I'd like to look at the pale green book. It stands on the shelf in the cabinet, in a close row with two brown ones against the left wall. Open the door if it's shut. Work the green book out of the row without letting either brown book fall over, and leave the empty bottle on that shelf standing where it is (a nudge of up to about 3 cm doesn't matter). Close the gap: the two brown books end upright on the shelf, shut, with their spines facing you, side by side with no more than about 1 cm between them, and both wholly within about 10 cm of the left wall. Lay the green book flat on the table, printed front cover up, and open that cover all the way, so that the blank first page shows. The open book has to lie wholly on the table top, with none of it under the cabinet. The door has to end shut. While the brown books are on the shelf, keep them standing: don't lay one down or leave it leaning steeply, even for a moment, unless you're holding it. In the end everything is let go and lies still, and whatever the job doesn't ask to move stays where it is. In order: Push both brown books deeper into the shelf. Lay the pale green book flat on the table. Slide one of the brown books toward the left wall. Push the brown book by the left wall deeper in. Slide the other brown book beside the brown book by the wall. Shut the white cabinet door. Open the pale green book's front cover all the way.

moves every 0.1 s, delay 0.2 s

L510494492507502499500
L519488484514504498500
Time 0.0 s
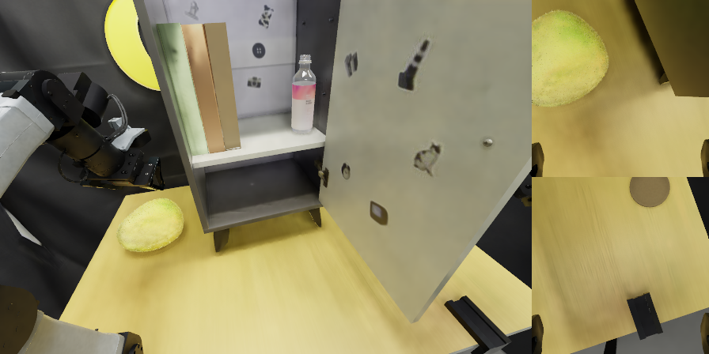C534 R603566326504589546599501490098 L428567351506589545599500487098

L527481477520505496492
L530472476525505495492
L531471482526504494490
L532474487526502494494
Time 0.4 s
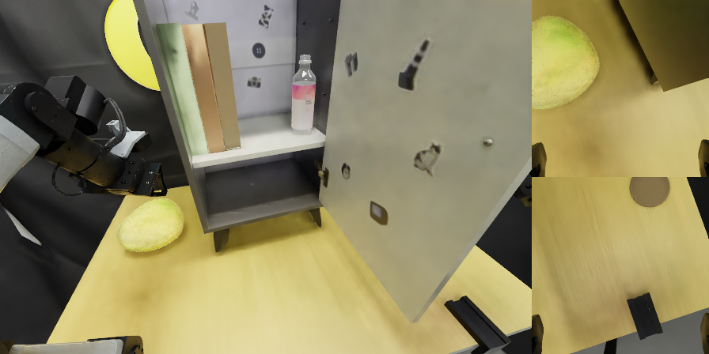C534 R603566326504589546599501490098 L435564343510582557598501481091

L532475494526499495491
L531473499527494495494
L528469507528488495491
L525467514529483494494
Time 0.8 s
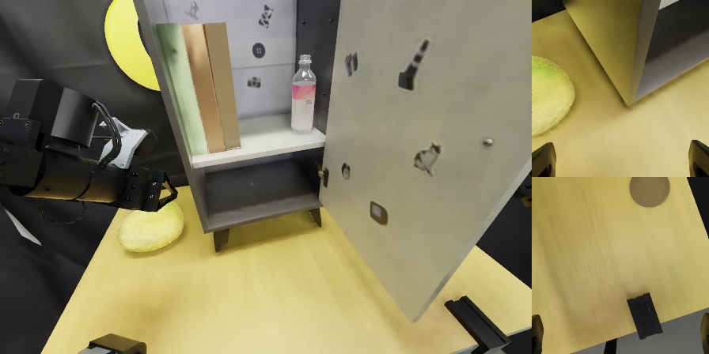C534 R603566326504589546599501490098 L449559335521565573595502470080

L521468521529477494490
L517466525530473493493
L517466528529471493490
L518467529528471493494
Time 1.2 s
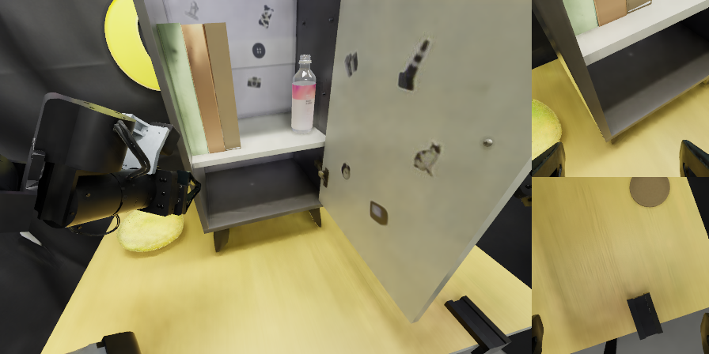C534 R603566326504589546599501490098 L462553337519546587597508475068

L508472521522477493500
L507472517520480492494
L506473513519483492494
L510474512519485493500
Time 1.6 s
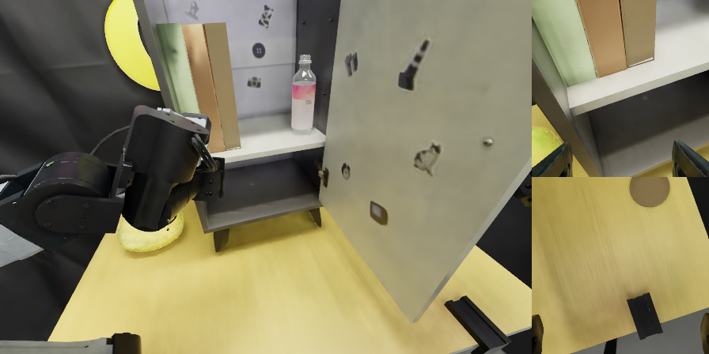C534 R603566326504589546599501490098 L470550344501528596599511496060

L507483508513489496500
L506485507511490497493
L505483505510491496493
L506486505509492497500
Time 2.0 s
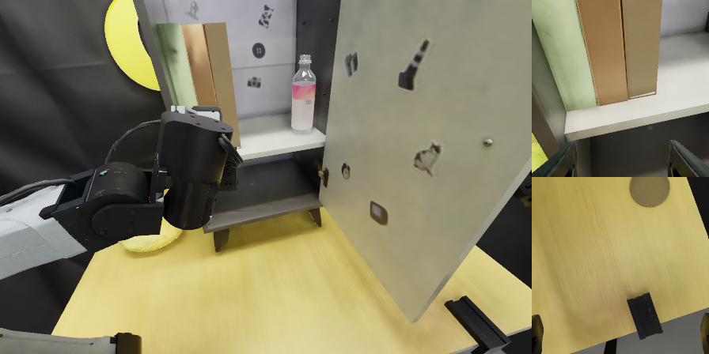C534 R603566326504589546599501490098 L474545348491514599599507508054

L506490504508493499500
L505491503507494499500
L505491503507495499500
L506490503506495499500
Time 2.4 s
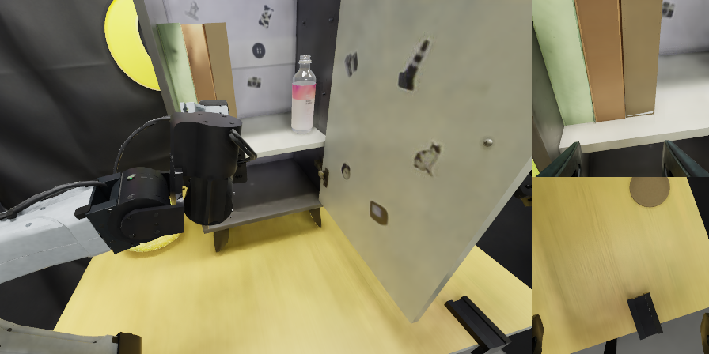C534 R603566326504589546599501490098 L476543350486507599599504514051

L505492503506495499500
L503493501504496499500
L501495499503498499500
L500495499
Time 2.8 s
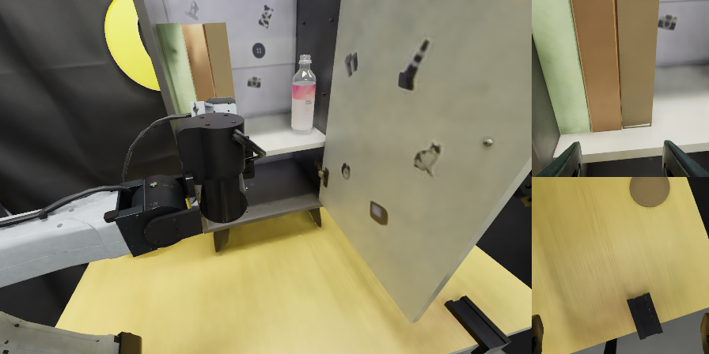C534 R603566326504589546599501490098 L478541351482502598598503518051

L500497499
hold
hold
hold
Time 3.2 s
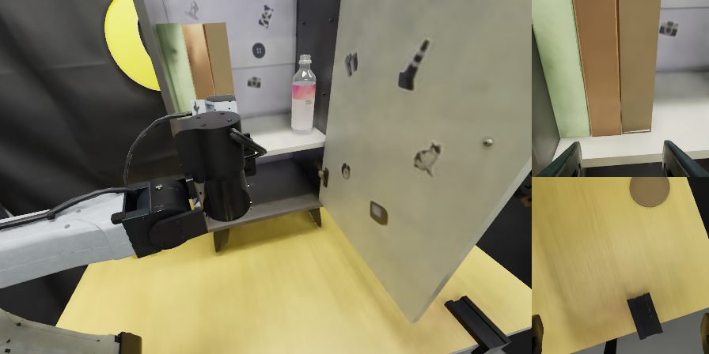C534 R603566326504589546599501490098 L478540351481501598598502519051

hold
hold
hold
L497504510500499500494
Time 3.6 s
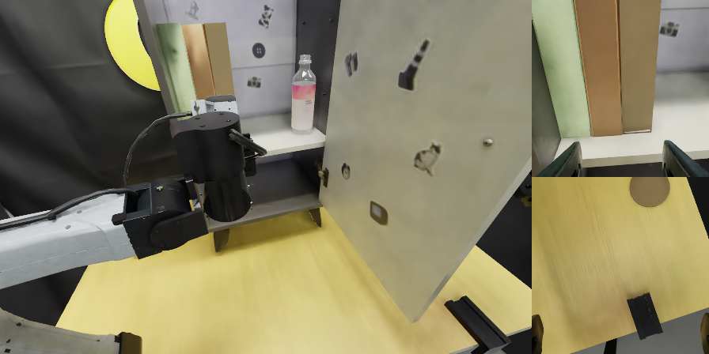C534 R603566326504589546599501490098 L478540351481500598598502519051

L495508520500498500494
L494511529499497500492
L495512533499498500495
L497510534500500499493
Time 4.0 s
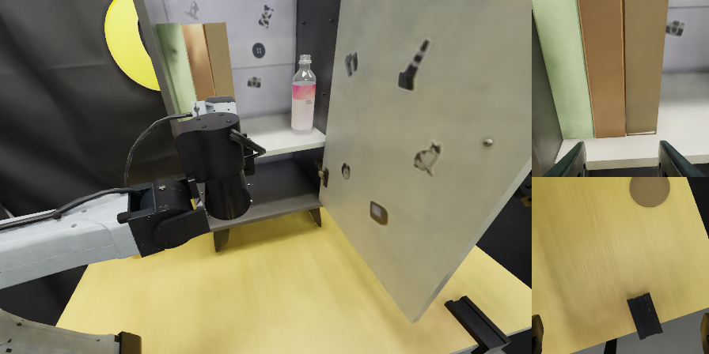C534 R603566326504589546599501490098 L476542355477501597597503523043

L497507533501501498495
L496505534502502497500
L497504534501503497500
L500501529501503497500
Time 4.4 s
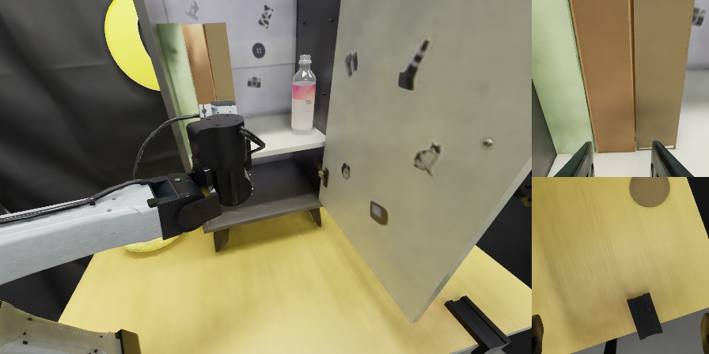C534 R603566326504589546599501490098 L473546365473501596596505527036

L503498524501504497500
L505492521502504496500
L504487520503504495500
L502486520504503495500
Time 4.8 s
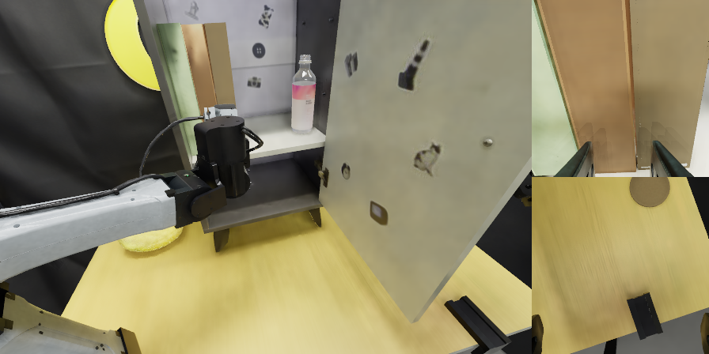C534 R603566326504589546599501490098 L473550373474503596596508526036

L502487519504503495500
L502488521503503495500
L501488525503503496500
L500489527503503496500
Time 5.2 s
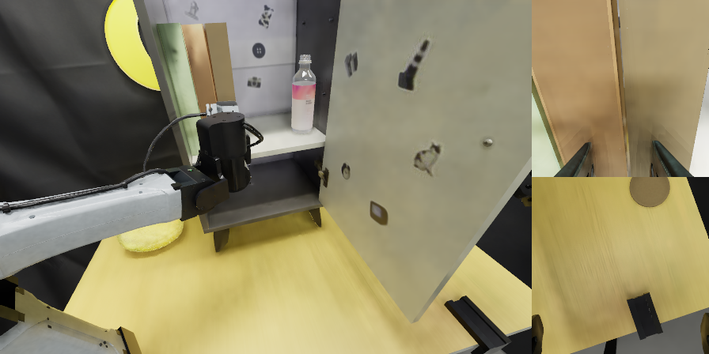C534 R603566326504589546599501490098 L473549376474503597597507525036

L499490527503502496500
L498492527503502496500
L498493527502502497500
L497494527502502497500
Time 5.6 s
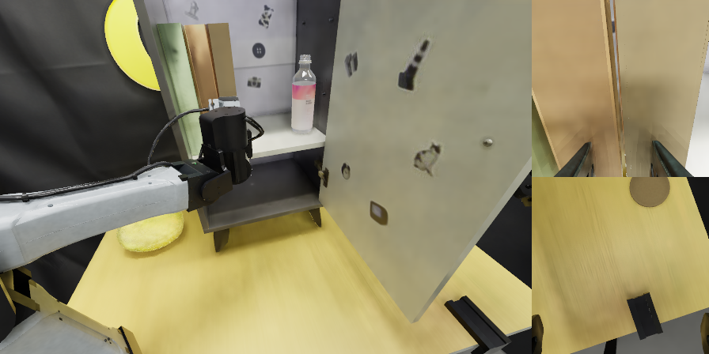C534 R603566326504589546599501490098 L474548382476502597597505524036

L497494527501502498500
L496495522
L495496518
L496497503
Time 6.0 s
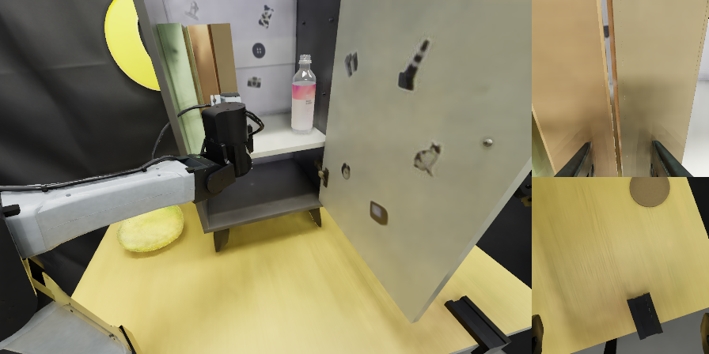C534 R603566326504589546599501490098 L475547386477502597597504522036

L498498492501499498500
L499498483
L500498474
L500493468502499497500
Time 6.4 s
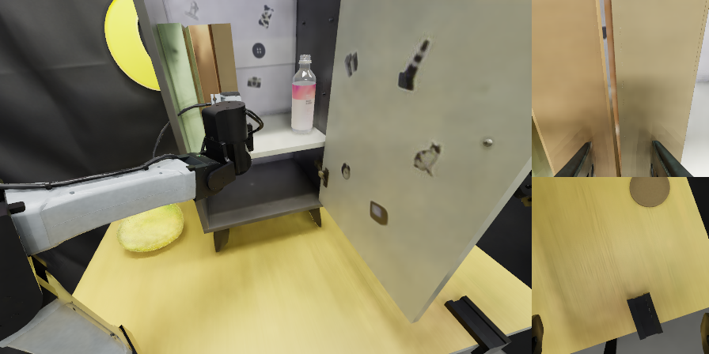C534 R603566326504589546599501490098 L475549386477503597597505523036

L498489466502498497500
L493491467502496497500
L490495469501496498500
L482499475500496499506
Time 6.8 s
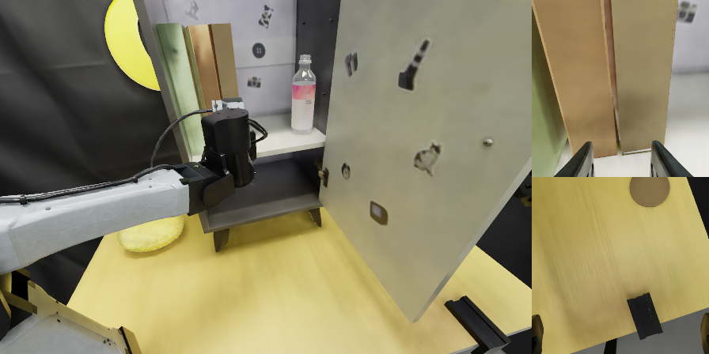C534 R603566326504589546599501490098 L477547376479501598598504521036

L477499482500496499506
L476498488500497498500
L484497493
L487499495500498499505
